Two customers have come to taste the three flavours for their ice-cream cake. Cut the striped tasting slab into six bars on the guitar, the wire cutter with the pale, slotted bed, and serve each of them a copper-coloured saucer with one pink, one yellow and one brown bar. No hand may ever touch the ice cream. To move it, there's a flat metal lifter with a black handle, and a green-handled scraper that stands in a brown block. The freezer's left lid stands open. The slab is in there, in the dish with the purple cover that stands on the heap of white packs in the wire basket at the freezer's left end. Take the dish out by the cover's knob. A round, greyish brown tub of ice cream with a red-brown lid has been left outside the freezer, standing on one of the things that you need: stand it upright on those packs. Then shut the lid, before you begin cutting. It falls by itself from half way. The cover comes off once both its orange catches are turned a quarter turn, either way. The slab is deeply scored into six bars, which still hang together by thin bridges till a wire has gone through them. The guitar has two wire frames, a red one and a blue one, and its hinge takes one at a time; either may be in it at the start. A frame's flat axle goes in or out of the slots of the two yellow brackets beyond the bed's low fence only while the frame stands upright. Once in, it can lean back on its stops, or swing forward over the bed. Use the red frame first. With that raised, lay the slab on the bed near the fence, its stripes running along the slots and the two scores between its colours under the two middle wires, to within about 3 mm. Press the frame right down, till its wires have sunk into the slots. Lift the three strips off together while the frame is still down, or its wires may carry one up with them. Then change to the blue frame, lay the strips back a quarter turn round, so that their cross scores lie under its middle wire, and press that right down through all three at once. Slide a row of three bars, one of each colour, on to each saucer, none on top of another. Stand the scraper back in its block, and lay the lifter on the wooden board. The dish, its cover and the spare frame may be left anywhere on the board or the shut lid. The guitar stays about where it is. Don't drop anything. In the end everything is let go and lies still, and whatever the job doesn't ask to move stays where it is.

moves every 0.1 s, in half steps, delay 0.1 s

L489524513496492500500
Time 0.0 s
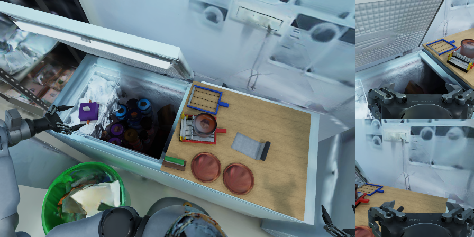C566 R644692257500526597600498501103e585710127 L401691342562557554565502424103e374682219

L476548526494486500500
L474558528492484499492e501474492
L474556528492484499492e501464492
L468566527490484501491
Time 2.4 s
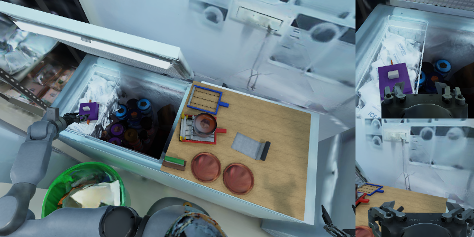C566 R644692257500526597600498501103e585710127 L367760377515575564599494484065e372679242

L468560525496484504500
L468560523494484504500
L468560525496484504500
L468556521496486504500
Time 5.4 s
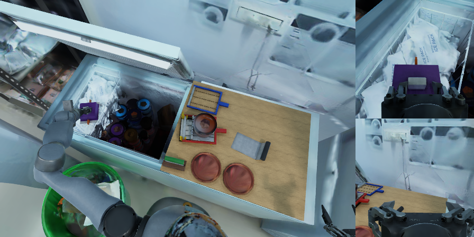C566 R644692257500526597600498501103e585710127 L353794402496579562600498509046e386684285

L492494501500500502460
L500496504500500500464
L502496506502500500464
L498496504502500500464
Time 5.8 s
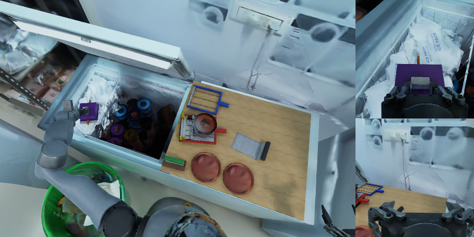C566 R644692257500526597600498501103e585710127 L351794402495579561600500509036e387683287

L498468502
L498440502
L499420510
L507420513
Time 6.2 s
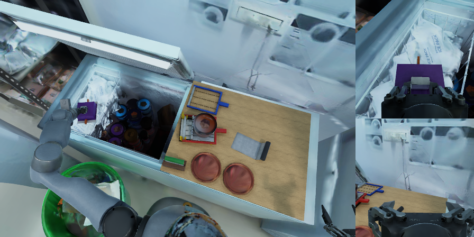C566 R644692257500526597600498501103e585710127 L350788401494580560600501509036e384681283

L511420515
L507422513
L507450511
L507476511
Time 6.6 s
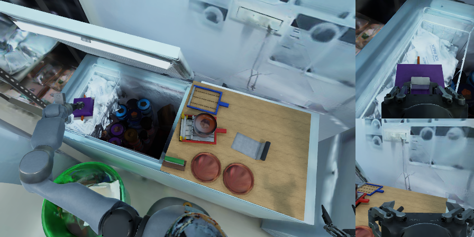C566 R644692257500526597600498501103e585710127 L350774401494579561600500509036e381679276

L505492508
L499490508
L499490508
L499490508
L501490508
L500490506
L500490506
L501490508
L501490508
L501490508
L501490508
L526478520
L549466532502502500490
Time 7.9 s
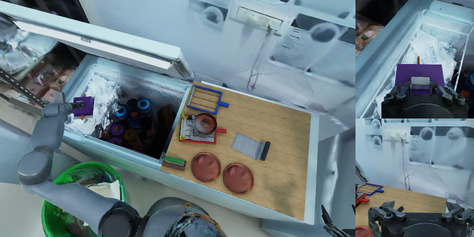C566 R644692257500526597600498501103e585710127 L351773402494579561600500510036e380679275

L573464532502506498490
L576470524502506498490
L574476518
L575480514502504500490
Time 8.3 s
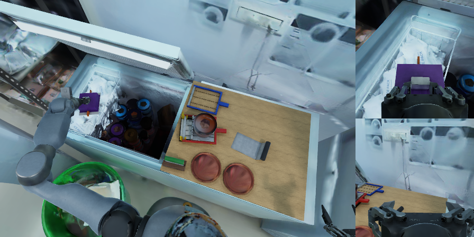C566 R644692257500526597600498501103e585710127 L363768406495579561600500508036e380678275

L579480509502506500490
L581482507502506498490
L579482505502504498490
L579482503502506498490
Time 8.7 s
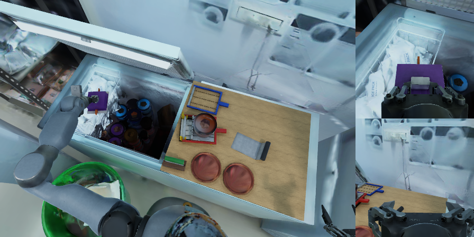C566 R644692257500526597600498501103e585710127 L378766407497579561600500505036e380678275

L578482501502506498490
L576480502502504500490
L578478499502506500490
L580478501502506498490
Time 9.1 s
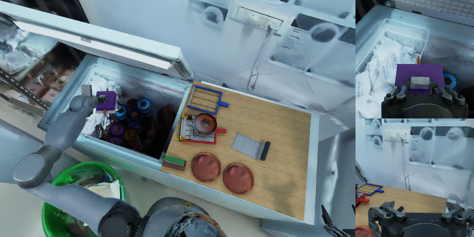C566 R644692257500526597600498501103e585710127 L392764406498579561600500503036e380678274

L580476501504506498490
L578472501504506500490
L576470500502506500490
L578468501502508500490
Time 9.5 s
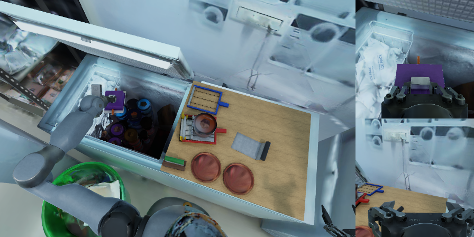C566 R644692257500526597600498501103e585710127 L406760405500579561600500500036e380677275

L578468501502508498490
L574468500502506498490
L570466498502506500490
L572464498502506500490
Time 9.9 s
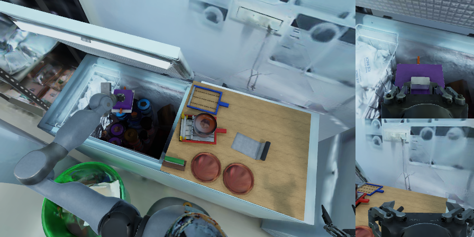C566 R644692257500526597600498501103e585710127 L420756404503580561600499496036e382676278

L574460498504508500490
L572458498504508500490
L570458496502506500490e511474517
L570456496502508500490e514472519
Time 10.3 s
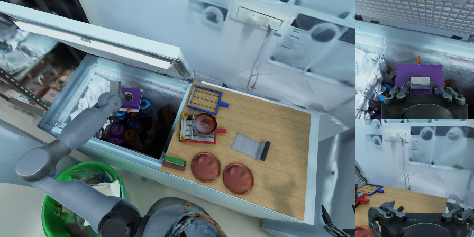C566 R644692257500526597600498501103e585710127 L434750402506579561600499492036e383674281

L566454497504508500490
L562458493502508500490
L565458489502508500490
L567450490502508498490
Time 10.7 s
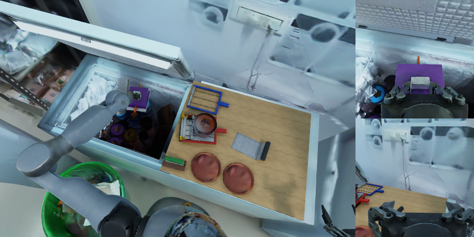C566 R644692257500526597600498501103e585710127 L447743400509580560599499487036e386670284

L565452489502508498490
L563452489504508500490
L563456483504510500490e513468511
L563456481502510500490e515464511
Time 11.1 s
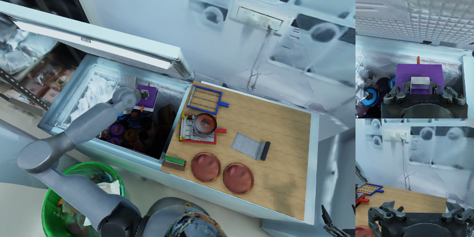C566 R644692257500526597600498501103e585710127 L459736397512579560598499481036e388667287

L560454479502508500490
L560458477502508500490
L562460475502510500490
L560458475504510500490
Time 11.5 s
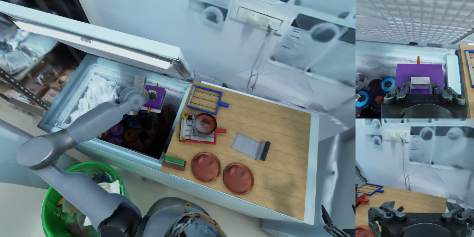C566 R644692257500526597600498501103e585710127 L471729392516580558597499476036e391661289

L560460473504510500490
L562462473502510500490e519458506
L564464471502510500490e523454508
L560466473504510500490
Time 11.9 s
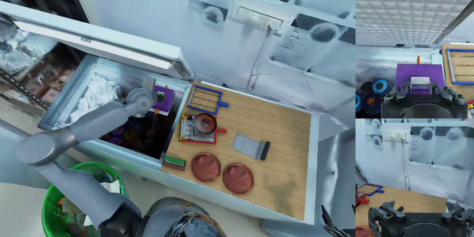C566 R644692257500526597600498501103e585710127 L484723386520580557595498469036e394656292

L560474471502510500490
L562472471502510500490
L566470472502512500490
L564472475502510500490e531458509
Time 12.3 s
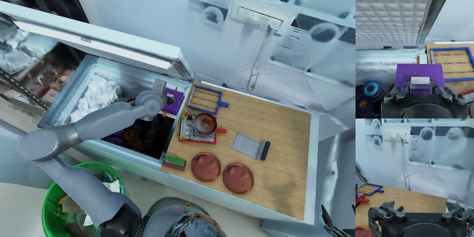C566 R644692257500526597600498501103e585710127 L496719379524580556593499462036e399649294

L566476476502510498490e535456509
L564476479504510500490
L565482481502510500490
L569480482502510500490
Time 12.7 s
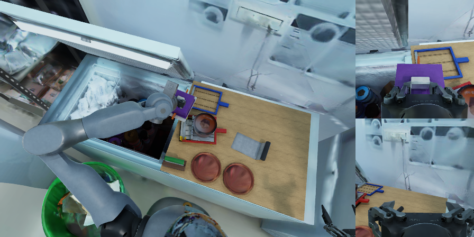C566 R644692257500526597600498501103e585710127 L510715373528579554590499456036e407642297

L569482486502510498490
L569482490502508498490
L570484494502508498490
L570484496502510500490
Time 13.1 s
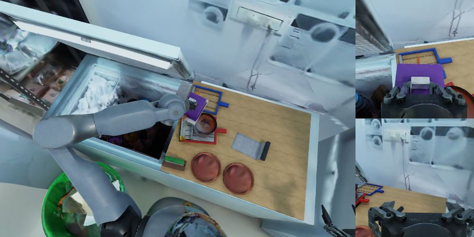C566 R644692257500526597600498501103e585710127 L524713370532579552586498449036e416637301

L570486498500508498490
L572486500500508498490
L571488504502508498490
L571488506502508498490
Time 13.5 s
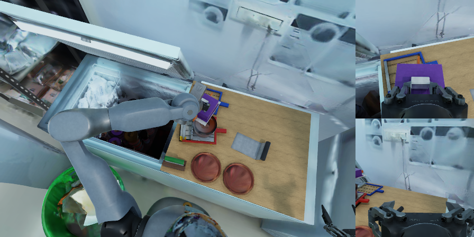C566 R644692257500526597600498501103e585710127 L538712368535579549582498443036e427634306

L573490510502508498490
L573490512502510498490
L571494514502510498490
L570496516502508498490
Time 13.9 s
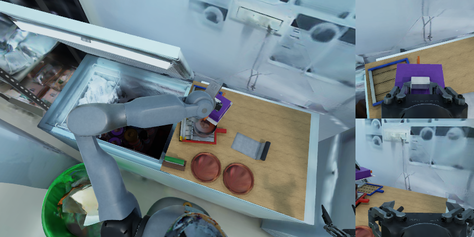C566 R644692257500526597600498501103e585710127 L553711368539579547578498437036e438633310

L570500518500508500490
L570500518500508500490
L568504522502508498490
L568508522502508496490
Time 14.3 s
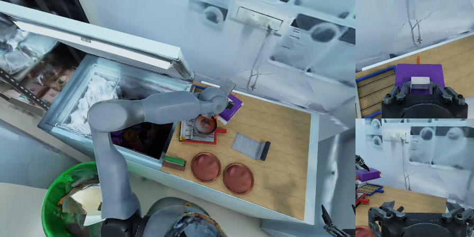C566 R644692257500526597600498501103e585710127 L568713370542580543573498432036e451635313

L564518523500508498490
L562522523502510498490
L556530521502508498490
L550538518500508498490
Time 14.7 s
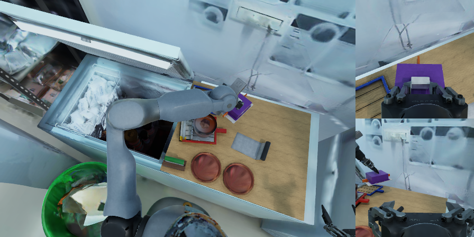C566 R644692257500526597600498501103e585710127 L581719373546579540568498427036e462640316

L543548514500510498490
L533554515500508500490e537522507
L521560510500506500490e531520505
L517560507502508498490
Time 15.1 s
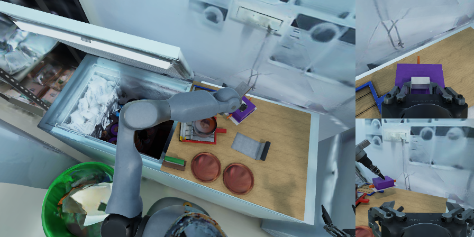C566 R644692257500526597600498501103e585710127 L589730374549579536562497422036e470646319

L506566503502506500490
L504568498500506500490
L504554496
L500544500
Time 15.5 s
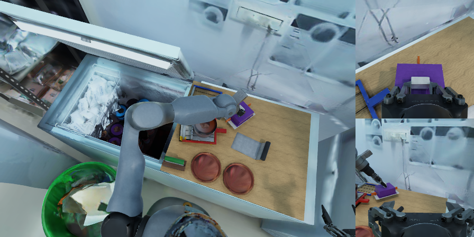C566 R644692257500526597600498501103e585710127 L591744374551579534558498419036e472652320

L502534504
L502532502
L500516504502502498524
L500500506502500498524
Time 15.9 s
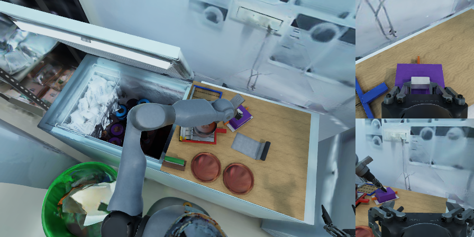C566 R644692257500526597600498501103e585710127 L591752373551579534558497418036e473656322

L500496504500500500521
L500498500500500500506
hold
hold
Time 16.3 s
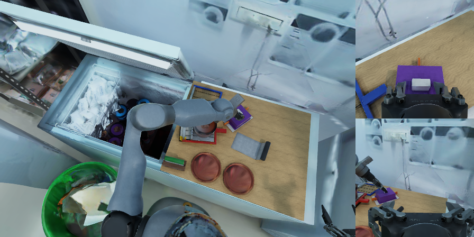C566 R644692257500526597600498501103e585710127 L591751374552578534558497418058e473656322

hold
L487484493
L477466486
L474454480
L474458476
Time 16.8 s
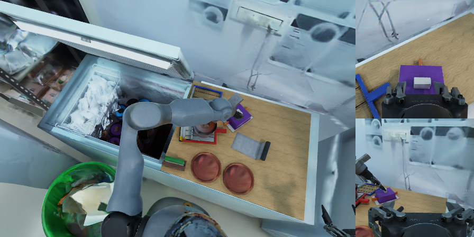C566 R644692257500526597600498501103e585710127 L588746373552578535558498419058e469653321

L485478483
L495494492
L500504494
L500504498
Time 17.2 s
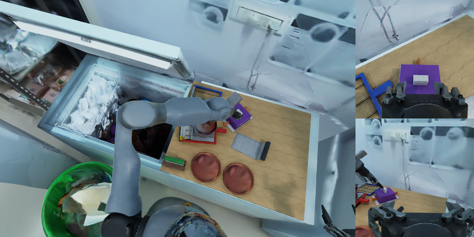C566 R644692257500526597600498501103e585710127 L586742371552578534558498418058e465649320

hold
L473480488500506498508
L446458478500514496508
L434454477502514496512
L439470471502514496508
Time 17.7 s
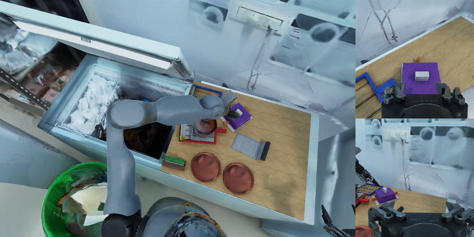C566 R644692257500526597600498501103e585710127 L579736369556577532553497415066e456646319

L441482465500516496512e432468476
L435484471500514496509e433466471
L433484471502514498513
L433488469502512498509
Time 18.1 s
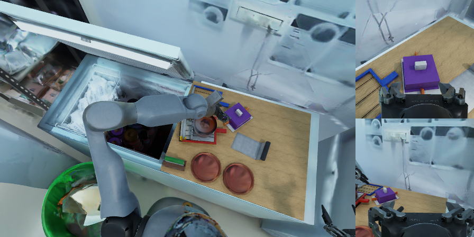C566 R644692257500526597600498501103e585710127 L566730363562574527544496410080e440641314

L435490467500512498512
L435492467500512498508
L433494469502510500510e441482463
L435496467500510500507e446480458
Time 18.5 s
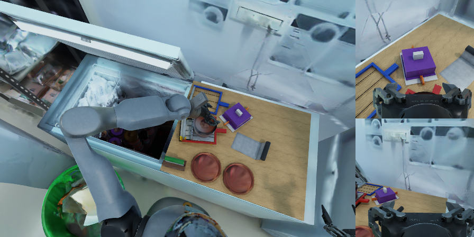C566 R644692257500526597600498501103e585710127 L552728358565573522536497407094e425640308

L435494469500510500507
L431498472500508500500
L433504469500508502500
L433510469500508502500
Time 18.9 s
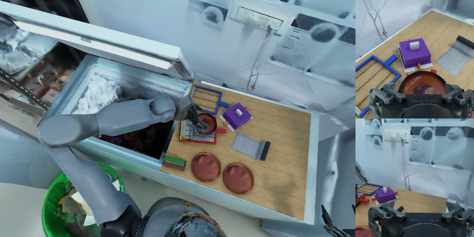C566 R644692257500526597600498501103e585710127 L539726353566572519530498404101e413639300

L462508481e474492474
L469514485500504500500e484490477
L462516483502506502500
L456520484
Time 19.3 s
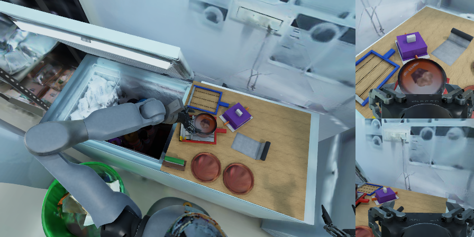C566 R644692257500526597600498501103e585710127 L530728349567572517525499403102e406639295

L479510488
L483512491498502500500
L481516494500504502500e499492492
L482518496e501490492
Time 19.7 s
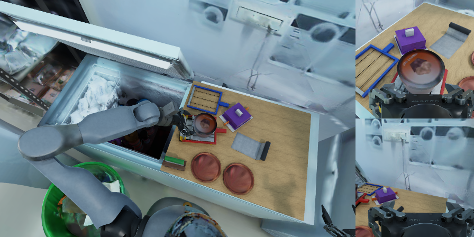C566 R644692257500526597600498501103e585710127 L525730347567573516524499403102e402641292

L485514493
L487512493
L490510495
L492510497500502500500
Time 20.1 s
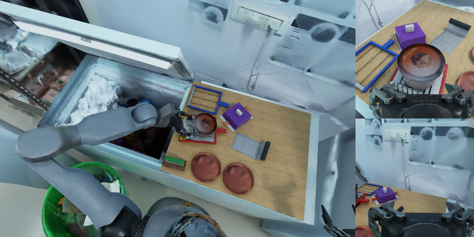C566 R644692257500526597600498501103e585710127 L522733346567573516524499403102e401641291

L492510495
L490510495e502492498
L494508497e506490498
L496504498
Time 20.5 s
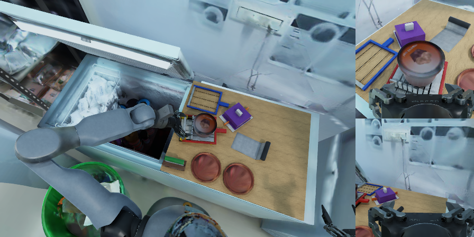C566 R644692257500526597600498501103e585710127 L520734346567573515523500403102e401641290

L498502498
hold
hold
L498504498
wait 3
L526504502498504502500
L553506506500506500500
L561508513502506500500
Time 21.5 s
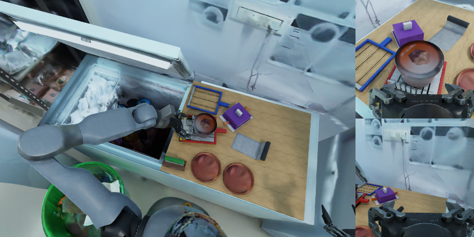C566 R644692257500526597600498501103e585710127 L524735346567573514521499402102e404639292

L555516513
L551518514
L543524512
L541528511e537518537
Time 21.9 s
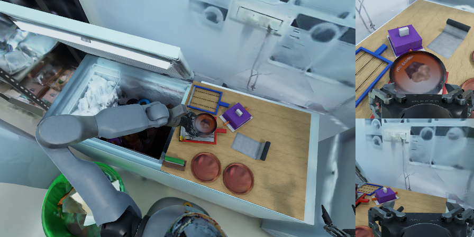C566 R644692257500526597600498501103e585710127 L535738347567573512519499402102e415637301

L541528511e535520535
L525518508
L508506505500502500460
L502498504500500500460
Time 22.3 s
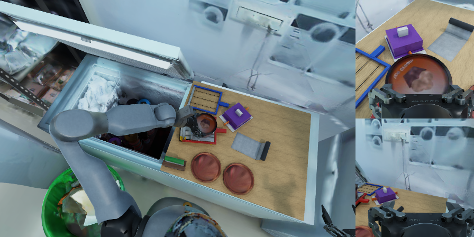C566 R644692257500526597600498501103e585710127 L541742349567573513519500402097e421640306

L502500500498500500460
L502500498500500500460
L502500498500500500460
L502500498500500500460
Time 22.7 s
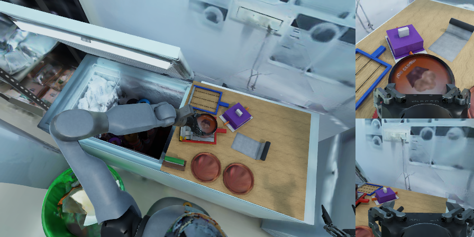C566 R644692257500526597600498501103e585710127 L541742349567574512519500402091e421639306

L502480498
L502460498
L506444501
L506438505
